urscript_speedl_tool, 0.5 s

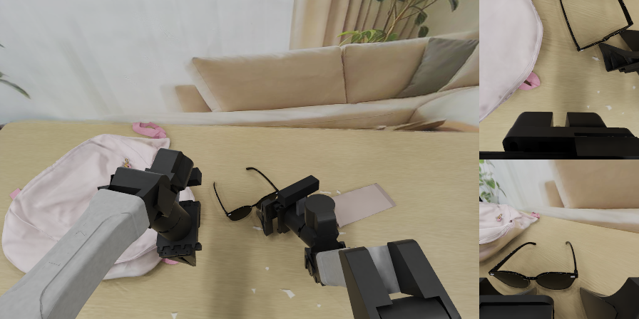R 39 685 447, -53 23 82, 85 9 52, 74. L -130 586 264, 15 97 19, 99 -15 -1, 0. Camera 700, -5 74 67, 100 6 0

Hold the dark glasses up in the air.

speedl(in_tool([0.006, 0.005, 0.022, 0.00, 0.00, 0.00]), a=5) # right
rq_move(0) # right
speedl(in_tool([0.000, 0.000, 0.000, 0.00, 0.00, 0.00]), a=5) # left
rq_move(255) # left
